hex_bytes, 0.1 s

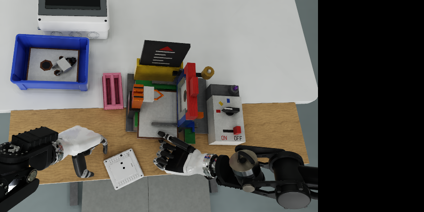R 119 712 146, -40 -1 92, -1 100 0, 9, tips -109 120 150, -122 157 165, -106 114 121, -122 112 104, -143 110 95. L -34 730 70, 57 64 -51, 43 29 85, 60, tips 47 99 186, 50 191 196, 52 125 145, 71 129 131, 93 133 126. Camera 774, 16 94 30, 99 -17 0

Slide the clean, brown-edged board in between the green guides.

809805814800800800FFF800800800800800800800800800800800800800800800800800800800800800547800800800800800800800800800800800800800800800
